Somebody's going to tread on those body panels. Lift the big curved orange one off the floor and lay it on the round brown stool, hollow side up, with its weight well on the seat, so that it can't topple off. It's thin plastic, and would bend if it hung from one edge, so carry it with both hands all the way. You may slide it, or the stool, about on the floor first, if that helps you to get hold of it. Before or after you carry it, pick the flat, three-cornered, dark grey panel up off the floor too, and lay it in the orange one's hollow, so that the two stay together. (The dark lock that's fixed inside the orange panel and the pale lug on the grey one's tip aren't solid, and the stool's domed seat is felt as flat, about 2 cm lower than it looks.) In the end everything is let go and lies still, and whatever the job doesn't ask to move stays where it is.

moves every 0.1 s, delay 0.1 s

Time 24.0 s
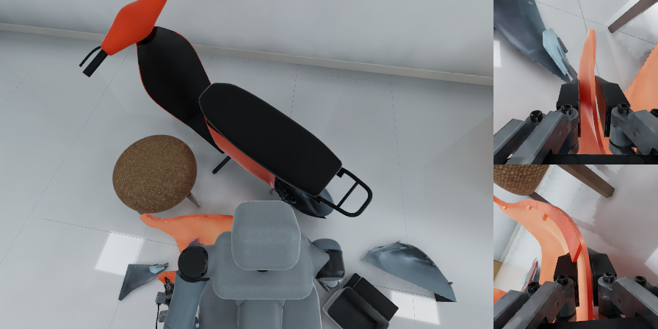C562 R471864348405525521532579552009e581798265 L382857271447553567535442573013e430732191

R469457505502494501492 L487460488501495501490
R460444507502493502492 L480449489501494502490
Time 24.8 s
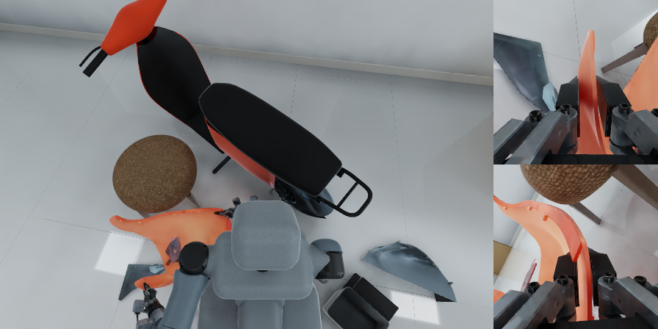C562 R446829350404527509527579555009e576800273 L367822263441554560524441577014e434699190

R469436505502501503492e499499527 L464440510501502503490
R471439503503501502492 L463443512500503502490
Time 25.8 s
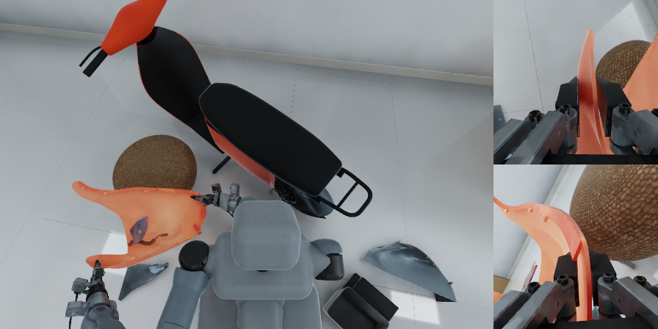C562 R425782357407525528536579550009e560801286 L332775285453553571539441570014e434687193

R489468513501508502492 L467466549500510503490e464529502
R490470516501509502492e496493532 L468467554502509503490
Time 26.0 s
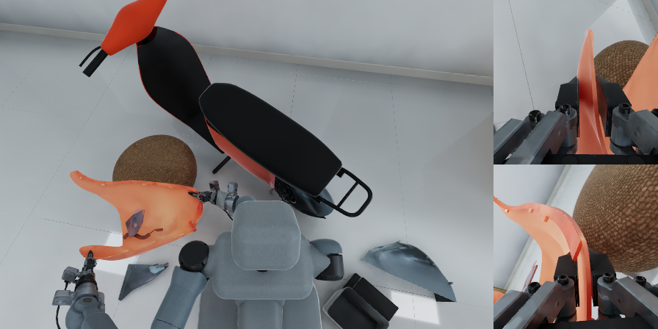C562 R423776360409525534539579548009e557800289 L326770294458554573544442568014e426690194

R492475519502509501492e502490542 L471471558502509502490
R493478519502507501492 L474476557501509502490e454528517
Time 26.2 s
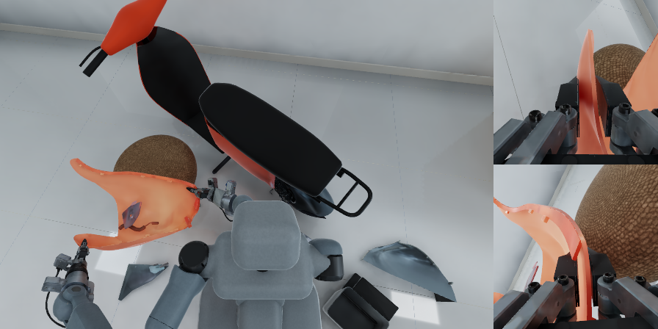C562 R422771364412524540542579544009e556799294 L320764305462553576549442565014e417694196

R494484522501507501492 L477480559501509502490e455538518
R494486525501508501493e501484541 L478478562504508502490
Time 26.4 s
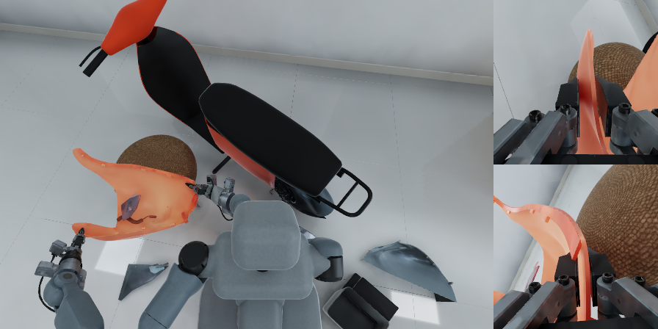C562 R422768369414524546545579542008e556797302 L316762317468554578553443562014e407698201

R493489526502507500493e502481542 L480483562503508501490
R494493528502506499493 L483488562502507501490e456519536
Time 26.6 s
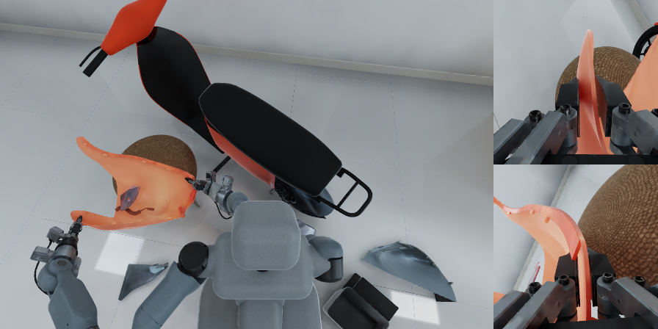C562 R421766375417524551547580538008e557794309 L312760329473553580557442558014e398703207

R495498530501506500493 L485491563502507501490e460522539
R495498532501506500493e501480533 L486490564503507501490
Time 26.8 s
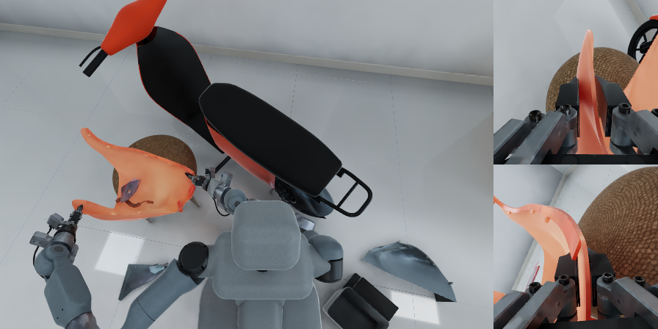C562 R421766381420524556549579536008e557791315 L310760342477554581560442555014e389706215

R495502534501505500493e502479533 L487495564502506500490
R495504535502505499493 L489499564502505500490
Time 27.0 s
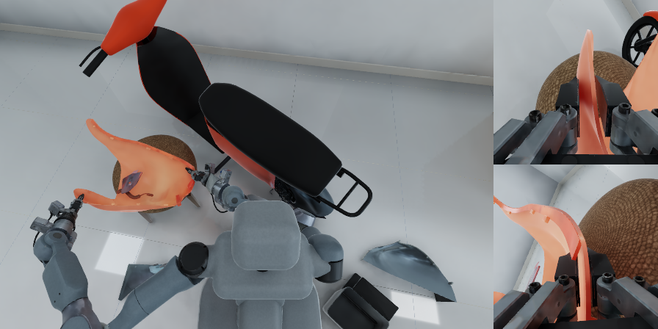C562 R421766388423524559551579533008e557787321 L308760355481554582563442552014e381709224

R496510532501504499493 L491503556502504501490
R495511528501503500493 L492506547502503500490e481513539
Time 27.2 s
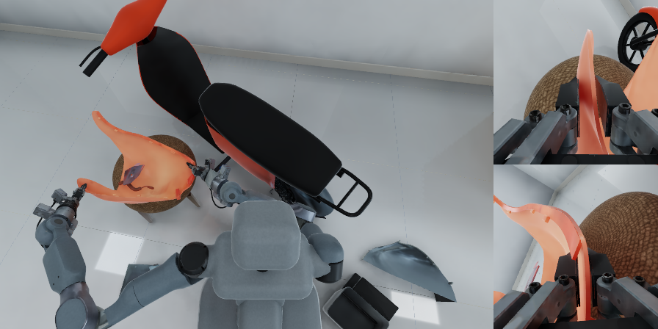C562 R421768396426525563553579531008e557784325 L306762367485554583565442549014e375711234

R495514523e502487516 L494509537502503500490e486512532
R496514519501501500493e503488515 L495508531
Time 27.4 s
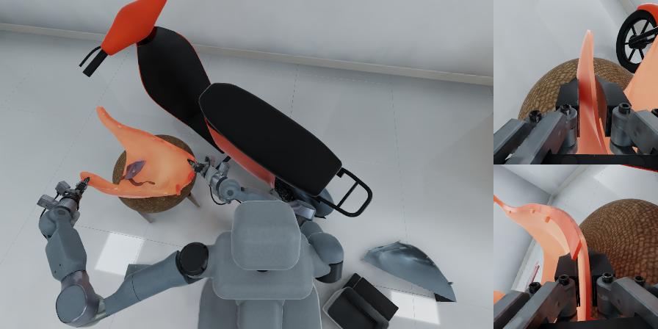C562 R421771402428525564554579530008e557782328 L305765376487554583566442548014e371712242

R497513512 L497510521
R497513508 L498509516502501500490
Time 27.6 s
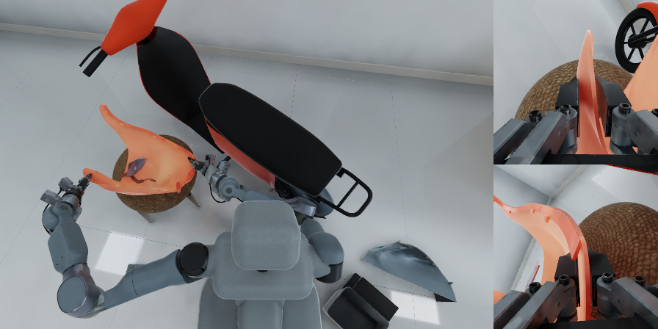C562 R420774405428525565554579529008e557780330 L305768381488554583567442547014e369714247

R497512503 L498506509
R497510500e505492509 L498505505
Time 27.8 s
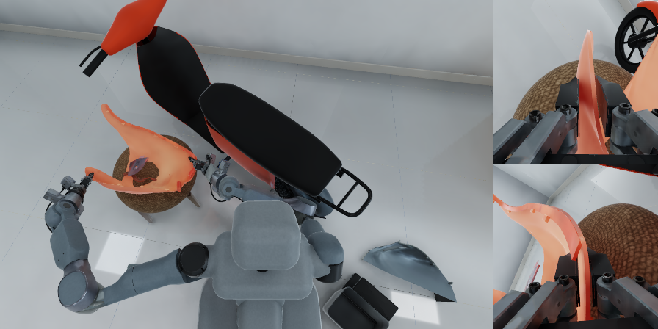C562 R420776407428525565554579530008e558779331 L305770384488553584567442546014e368714249

R497507498e505491510 L499503501
R498504499
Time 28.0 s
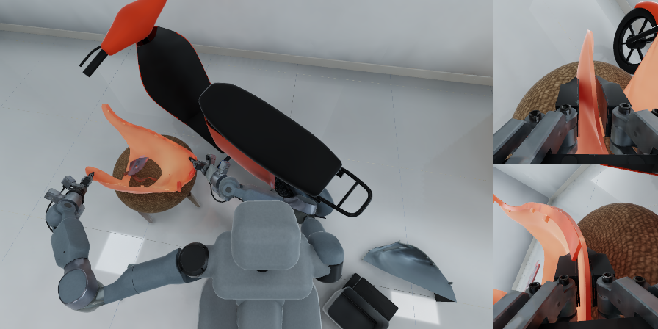C562 R420777407428524566553579529008e558778332 L304771384488552584567442546014e368714250

R498505498
R498505498
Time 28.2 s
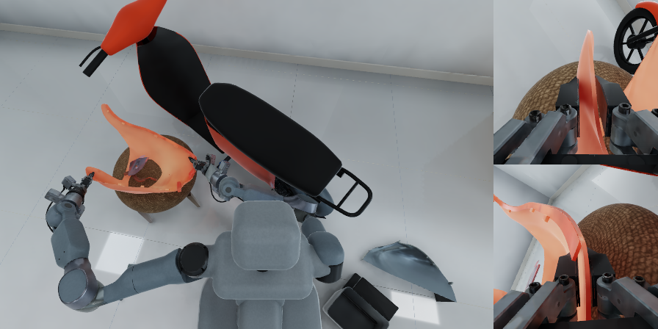C562 R420777407428524565554579530008e559777333 L304771384488552584567442546014e368714250

R499504498
R499504498
R499504498
R499503499
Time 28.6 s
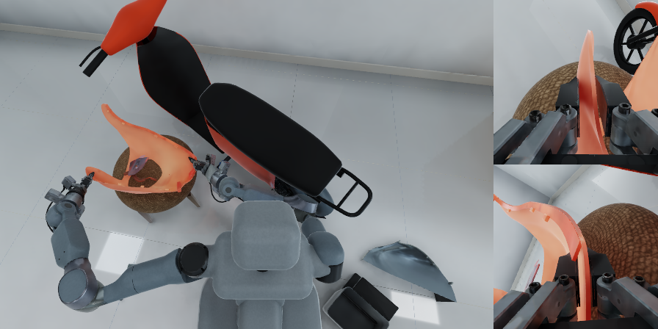C562 R420777407428524565554579530008e559777333 L304771384488552584567442545014e368714250

R499503499
R499503499
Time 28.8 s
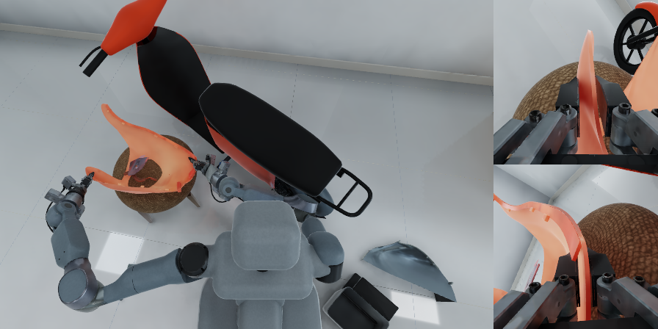C562 R420777407428524565554579530008e559777333 L304771384488552584567442545014e368714250

R499502499499500500533 L500500501500500500526
R499502498499500500533 L500500501500500500526
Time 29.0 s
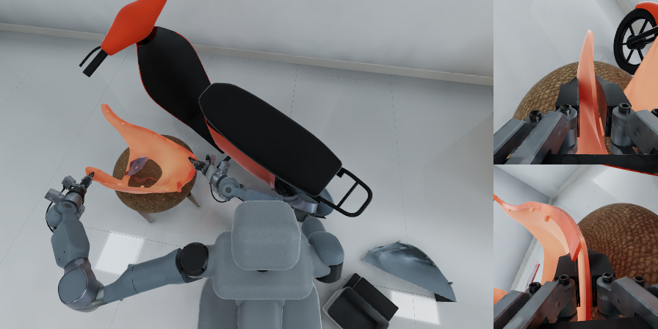C562 R420778407428524565554579530010e559777333 L304771384488552585567441545015e368714250

R498500498500500500526 L500500500499500500522
R497496497501499501509 L500500500500500500507
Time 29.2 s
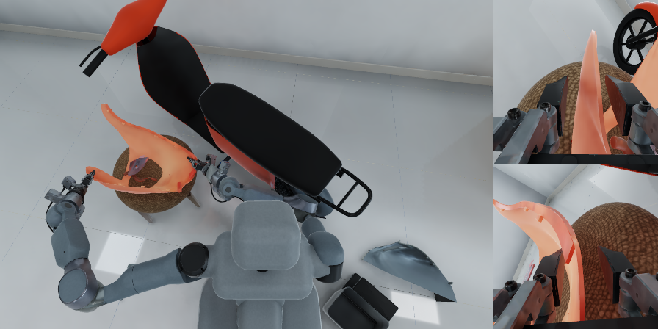C562 R420779408429525566555579529034e559777333 L304772384488552584567441546036e368714250

R498495497 L500498501
R498497498
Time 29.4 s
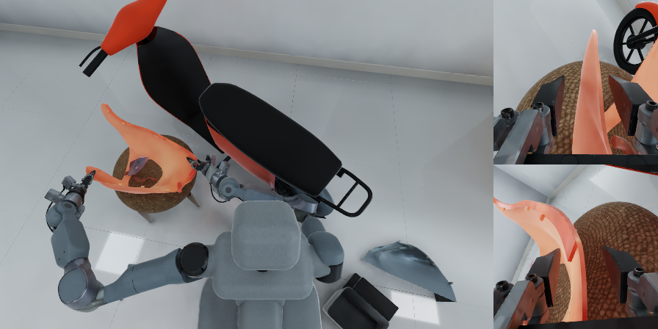C562 R420779407428525565554579530039e559777333 L304771384488552585567441545039e368714250

hold
hold
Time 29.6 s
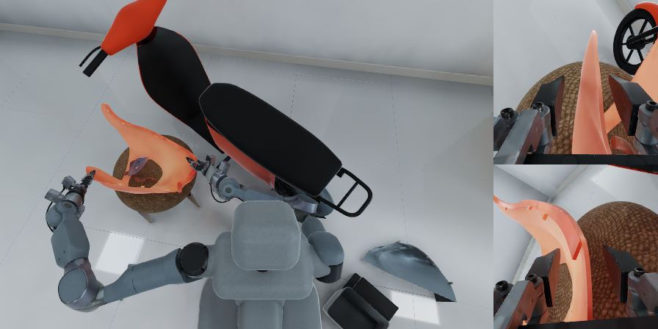C562 R420778407428524565554579530039e559778333 L304771384488552585567441545039e368714250

R506497494500500500509 L502491487500500500510
R512495488500500500509 L504483473500500500510
R520493482500500500511 L507479455499500503513
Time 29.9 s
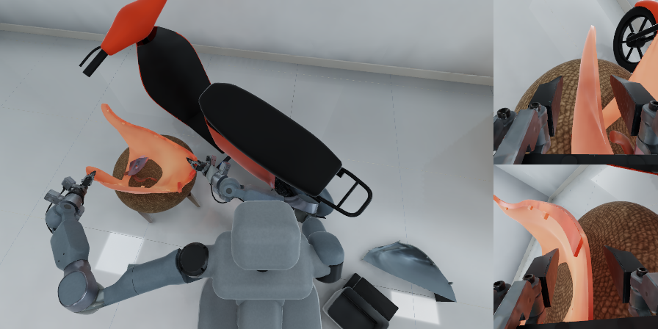C562 R421778406428524565554579530044e561778332 L305770381489553584567441546045e369713247

R523492477500500500507e527498499 L514482446498502506508
R523495473500500500512e528498498 L521501445496505512507
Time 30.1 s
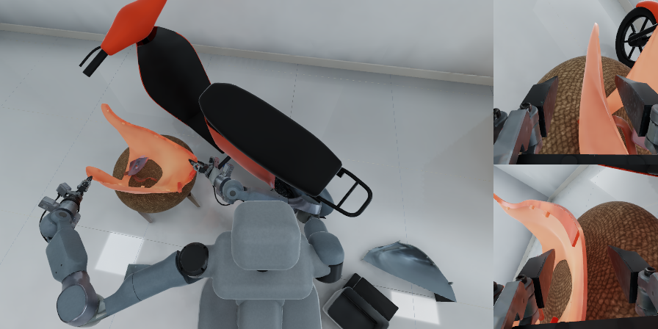C562 R426777402429525566554579529050e565778332 L306766370487553584569444546052e373713238

R520497470501499500509 L525520448494508518500
R515501473500499500512 L530532450493509519500
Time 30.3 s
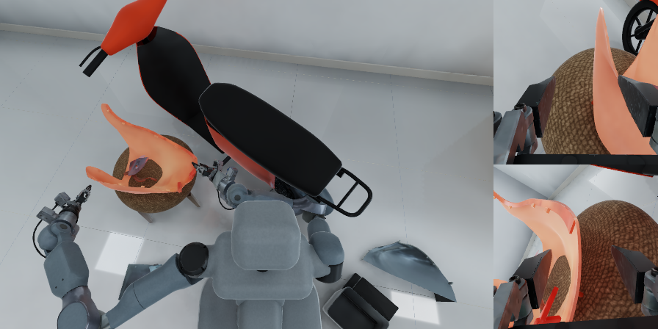C562 R431776397429524566554579530057e570778331 L309767358483554582577454545056e379711227

R510505477499499500508 L529533449493508519500e534506457
R506504484500500500508 L530535450493508518505e536513459
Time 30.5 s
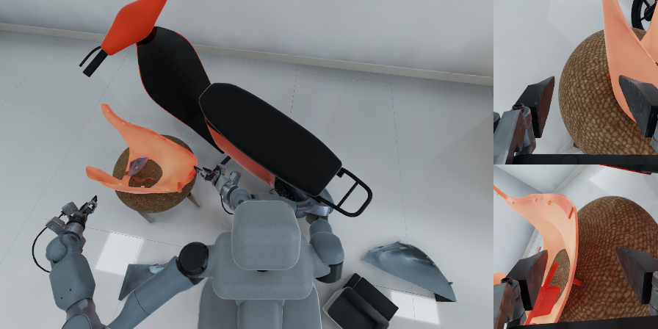C562 R433776392428525565554579530064e574779329 L313773347480556580585470543057e385710219

R505504489500500500505 L531534455494507517505
R503502494 L531538458494507517505
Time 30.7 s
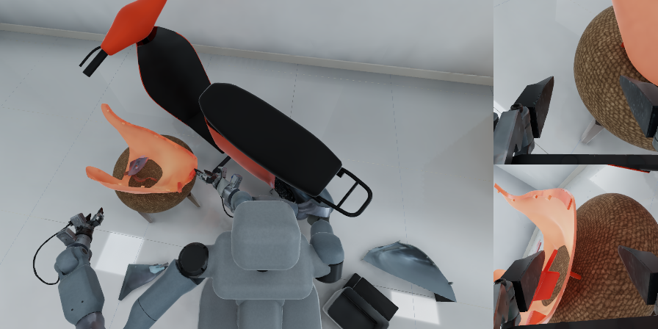C562 R434777389428524565554579530068e575780328 L318780337476557579591485539059e392712210

R502501499 L531542457494508517500e535509472
Re503494507 L531546458493508519500e535514475
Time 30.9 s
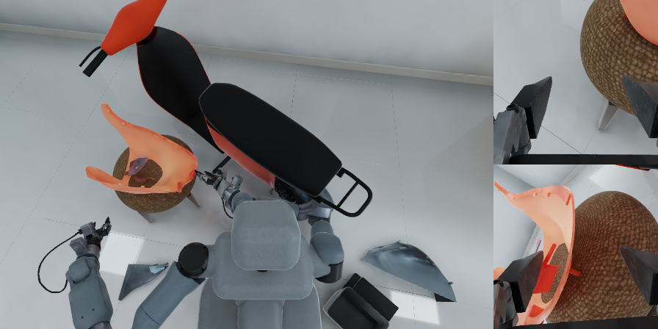C562 R435777388428525565554579530070e576780328 L323788327472557577594500534062e399712205

Re503493508 L531546462493507520500
L533548466493508519500
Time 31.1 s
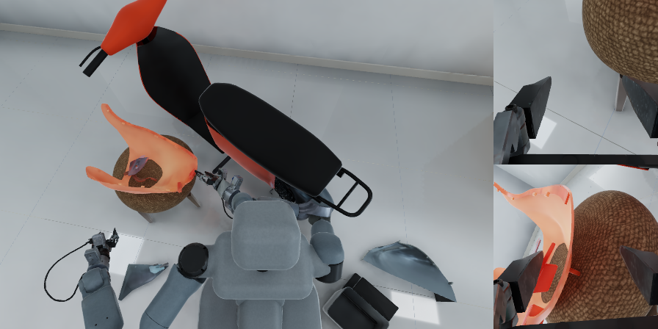C562 R435778388428525565554579529070e576779328 L328797318467556576594517529062e406714200

L533550466493508519500
L532551467493507518500e525520488
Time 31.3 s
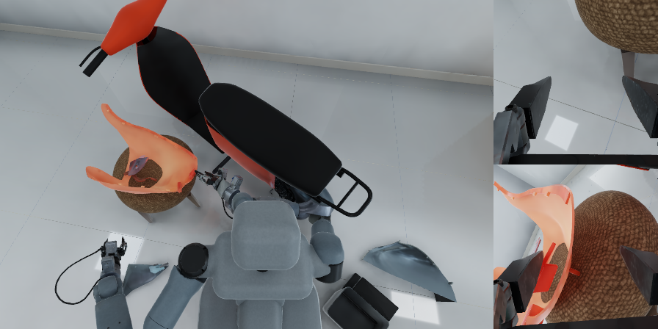C562 R435778388428525565554579530070e576779329 L334807311463554575592534521062e411715197

L532552468493507517500e525525490
L530552469494506517500
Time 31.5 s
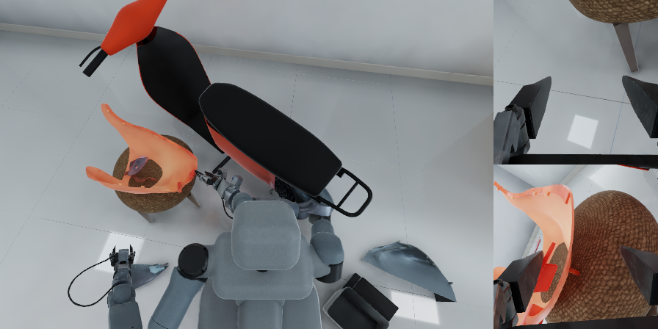C562 R435778388428525565554579530070e576779329 L340817304459553575587548513062e416719195

Re502493507 L529554468494506518500
Re502493507 L530554467494506518500
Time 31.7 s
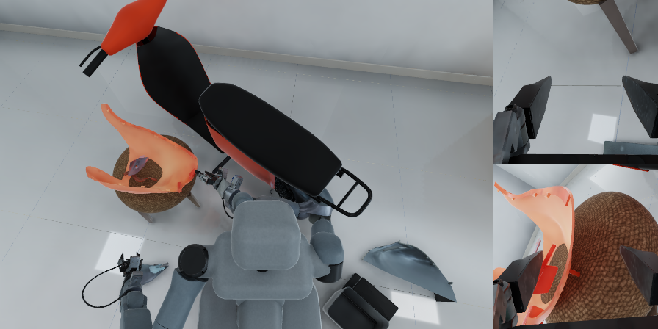C562 R435778388428525565554579529070e577778329 L345827298456550575579561506062e420725193

L529555467493506517500
L528555466493506518500e512531504
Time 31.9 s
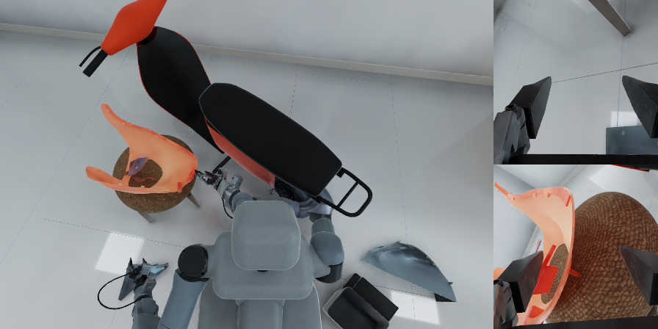C562 R435777388428524565554579530070e577777331 L351837292453546575569572499062e425732193

L528554467494506518500e507533507
L529558466492506518500
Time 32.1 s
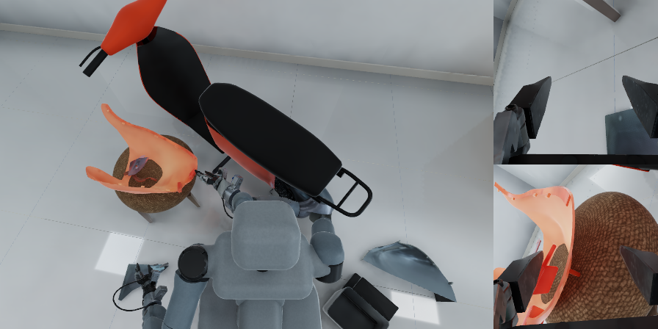C562 R435777388428525565554579530070e577777331 L356847285450542576557582493062e428738193

L527559466491506520500
L520554474494504513500e501541518
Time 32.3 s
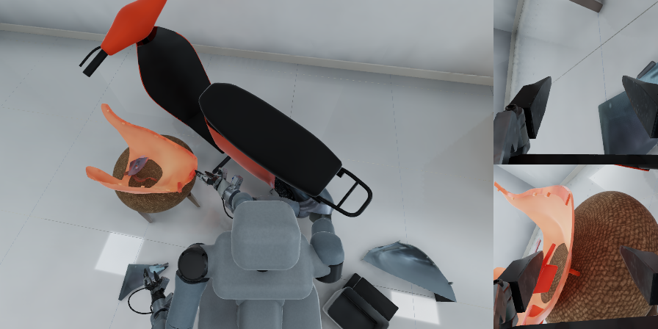C562 R435778388428525565554579530070e577777331 L362857279448538576543589485062e430746196

Re502494506 L514551480497501506500e493537521
Re502493507 L508540490497502504500
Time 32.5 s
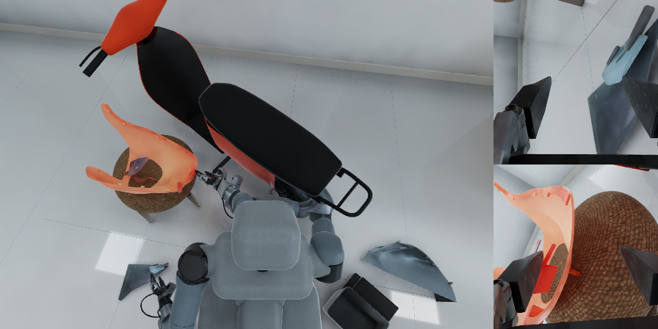C562 R435778388428525565554579529070e577776331 L366867274446536576536592482062e431754199

L506534494497501503500
L502522496
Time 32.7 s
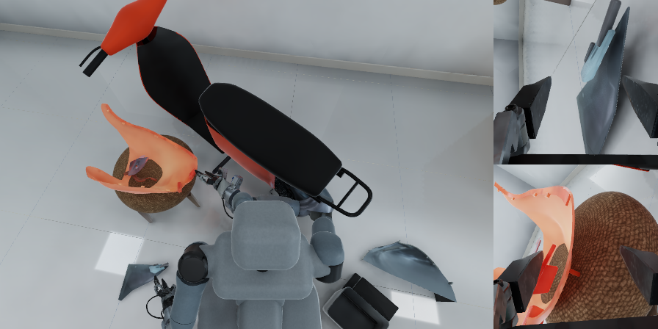C562 R435777388428525565554579530070e577775332 L367875273446536576533592480062e430760203

L503518497499500501500e493514512
L502510497e493507507
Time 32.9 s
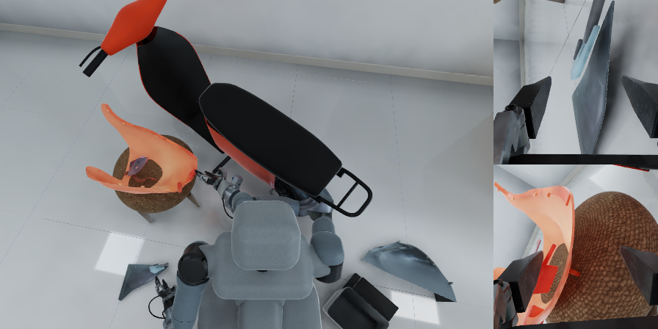C562 R435777388428525565554579530070e577775332 L367879272445535576532593480062e429764206

L502505500
hold
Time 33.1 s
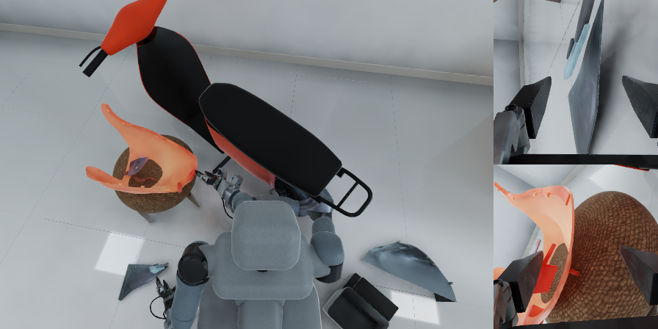C562 R435778388428525565554579530070e577775332 L368880272445535576531593479062e428765207

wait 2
L497504507
L493507514
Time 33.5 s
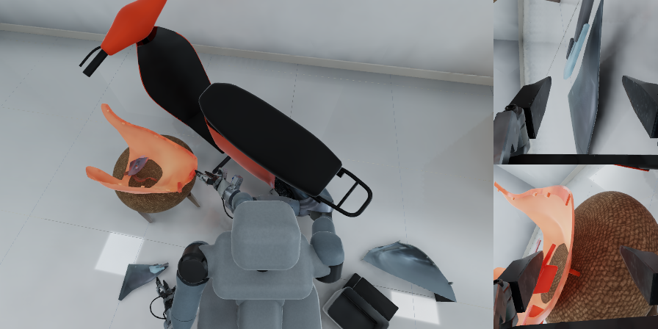C562 R435778388428525565554579530070e577775332 L368881272445536576531593479062e428765207

L487508523
L483509527
